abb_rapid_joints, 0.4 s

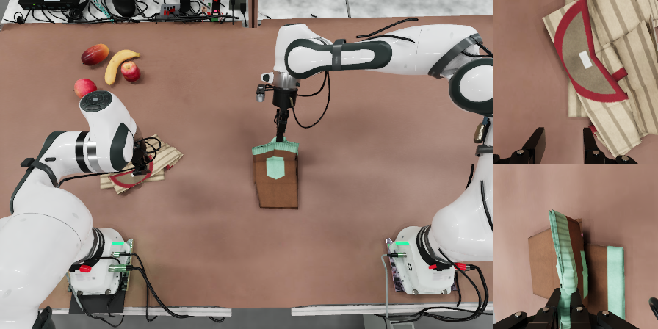R joints -5 56 58 -90 -13 100 -31, 356 -77 115, -65 8 -76, 75 -6 -65, 12. L joints 16 -48 -58 -167 -48 122 -96, 249 368 135, -5 3 -100, 99 14 -5, 39. Camera -94 19 1036, 36 2 -93, 0 -100 -2
T_ROB_R: MoveAbsJ [-5.1,56.1,57.8,-90.4,-12.5,99.7,-31.1], vmax, fine, tool0;
T_ROB_R: g_MoveTo 11.9;
T_ROB_L: MoveAbsJ [15.6,-48.4,-58.1,-166.5,-48.0,122.3,-96.3], vmax, fine, tool0;
T_ROB_L: g_MoveTo 39.4;

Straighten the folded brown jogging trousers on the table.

T_ROB_R: MoveAbsJ [-0.8,63.2,53.5,-81.7,-13.1,94.8,-34.8], vmax, fine, tool0;
T_ROB_R: g_MoveTo 0.0;
T_ROB_L: g_MoveTo 40.0;
